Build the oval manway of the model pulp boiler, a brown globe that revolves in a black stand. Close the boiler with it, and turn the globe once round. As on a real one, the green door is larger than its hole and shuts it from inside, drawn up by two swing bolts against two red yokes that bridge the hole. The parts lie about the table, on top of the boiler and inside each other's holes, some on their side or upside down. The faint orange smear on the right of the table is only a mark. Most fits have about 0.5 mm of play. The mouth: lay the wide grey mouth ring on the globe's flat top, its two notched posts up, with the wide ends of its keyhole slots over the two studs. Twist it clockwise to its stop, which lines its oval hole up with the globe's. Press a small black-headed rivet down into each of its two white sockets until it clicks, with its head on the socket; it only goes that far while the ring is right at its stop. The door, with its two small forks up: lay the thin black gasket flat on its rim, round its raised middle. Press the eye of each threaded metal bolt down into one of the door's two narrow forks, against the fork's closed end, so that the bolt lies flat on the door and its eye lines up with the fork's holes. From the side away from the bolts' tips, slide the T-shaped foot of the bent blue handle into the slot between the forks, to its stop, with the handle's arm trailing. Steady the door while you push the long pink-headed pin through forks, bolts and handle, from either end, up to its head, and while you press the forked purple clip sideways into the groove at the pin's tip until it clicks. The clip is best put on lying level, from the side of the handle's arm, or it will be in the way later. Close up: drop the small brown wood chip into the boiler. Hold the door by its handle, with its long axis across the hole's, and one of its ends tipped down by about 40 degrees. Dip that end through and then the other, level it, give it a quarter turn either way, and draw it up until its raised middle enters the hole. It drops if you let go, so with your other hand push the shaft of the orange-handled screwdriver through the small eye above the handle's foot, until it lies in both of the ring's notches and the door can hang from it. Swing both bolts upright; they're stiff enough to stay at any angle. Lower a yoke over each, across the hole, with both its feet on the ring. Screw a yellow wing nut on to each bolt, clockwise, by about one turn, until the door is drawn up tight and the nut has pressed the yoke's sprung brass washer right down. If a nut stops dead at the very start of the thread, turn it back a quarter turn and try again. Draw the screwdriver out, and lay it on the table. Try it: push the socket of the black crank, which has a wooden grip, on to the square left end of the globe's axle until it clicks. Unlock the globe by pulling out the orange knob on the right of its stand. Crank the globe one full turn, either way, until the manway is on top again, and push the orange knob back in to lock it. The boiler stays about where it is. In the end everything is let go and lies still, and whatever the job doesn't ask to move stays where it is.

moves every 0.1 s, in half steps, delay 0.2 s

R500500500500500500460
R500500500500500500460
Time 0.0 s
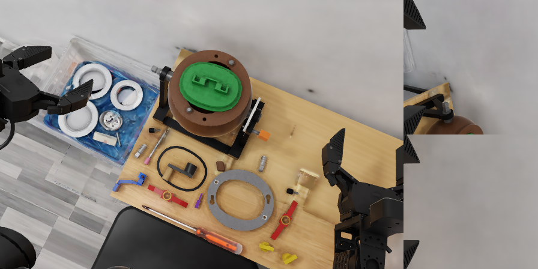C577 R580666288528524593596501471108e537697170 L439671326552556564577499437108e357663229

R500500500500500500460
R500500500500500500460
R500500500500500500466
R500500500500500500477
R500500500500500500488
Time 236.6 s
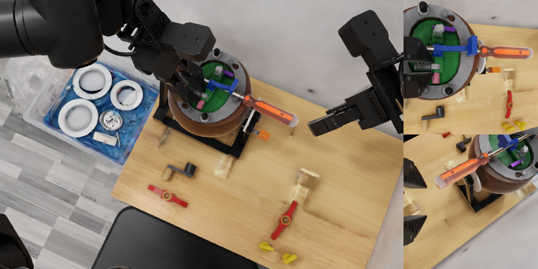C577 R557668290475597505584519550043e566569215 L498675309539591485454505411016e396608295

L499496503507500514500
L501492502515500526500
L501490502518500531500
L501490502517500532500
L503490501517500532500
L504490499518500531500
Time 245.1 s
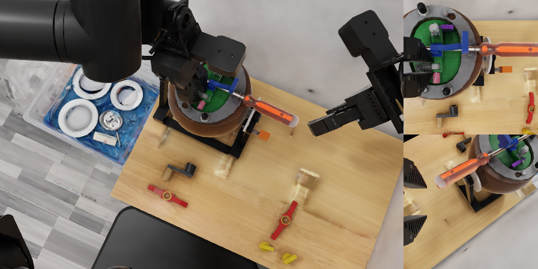C577 R557668290475597505584519550043e566569215 L498674309516599497453504412015e411597295

L503492501517500532500
L504494499516500530500
L506494501517500529500
L506492501511500517500
L507490500503502505500
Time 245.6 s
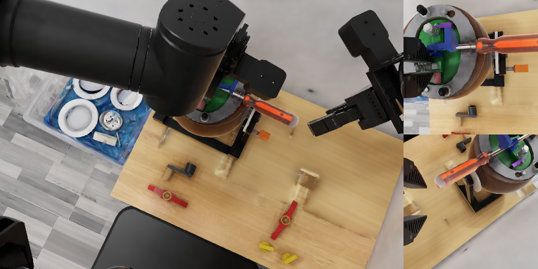C577 R557668290475597505584519550043e566569215 L499672309487599511452504412015e431587291

L504492499
L503494498
L503496498
L503496498
L503496498
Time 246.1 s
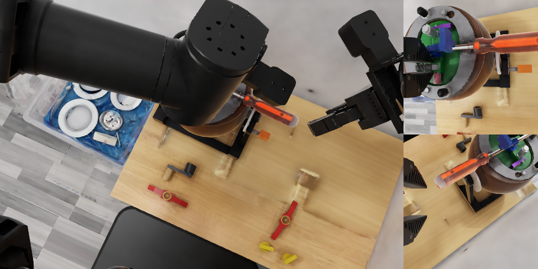C577 R557668290475597505584519550043e566569215 L499672309482597514451504413014e437585289

L503496498
L503496498
L503496498
L503496498
L503496498
L503496498
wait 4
L498502501500498500514
hold
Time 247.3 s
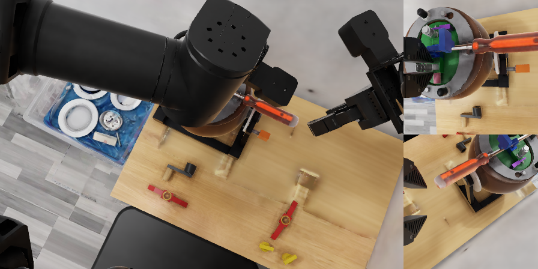C577 R557668290475597505584519550043e566569215 L500671309483597514451504413014e437585288

L498504501
L497504499500500500495
L496506501491500487492
L494508502482500473493
L491508501479498468500
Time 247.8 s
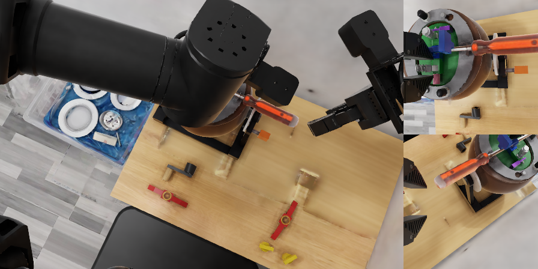C577 R557668290475597505584519550043e566569215 L500671309483597515451505413025e438585288

L493508497479500468500
L493508497479500468500
L494510499479498468500
L493510497479498468500
L493510497479498468500
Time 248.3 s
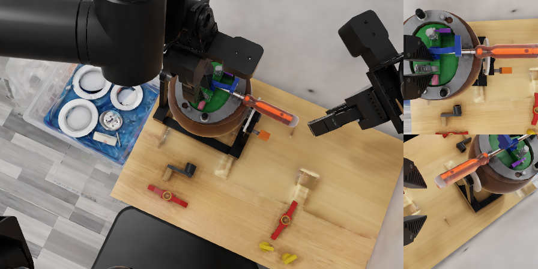C577 R557668290475597505584519550043e566569215 L500671309514599496452503412019e414595295

L494510499479498468500
L494510499479500468500
L492510498478500467500
L491510501478498467500
L493510500486498483500
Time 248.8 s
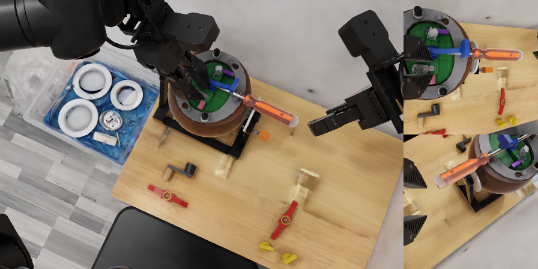C577 R557668290475597505584519550043e566569215 L500671309543588479453502412019e396608295

L494510499495498496500
L498506497
L498506497
L496506498
L496506498
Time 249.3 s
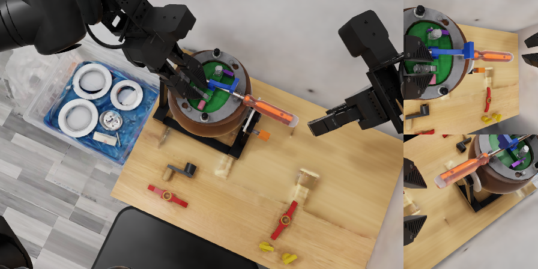C577 R557668290475597505584519550043e566569215 L499672309553581473454501411018e389614293

L498506497
L498506497
L496506498
L496506498
L496506498
L496506498
L496506498
L498506497
L499504498499500503495
L499502498499500503495
L500502500500500500492
L500500500500500500493
L500500500500500500494
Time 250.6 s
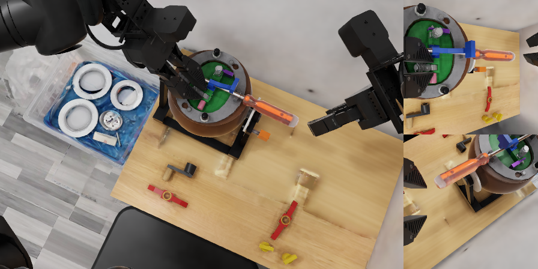C577 R557668290475597505584519550043e566569215 L499672309552581473454500411015e389614293

L500500500500500500495
L500500500500500500495
L500500500500500500506
hold
hold
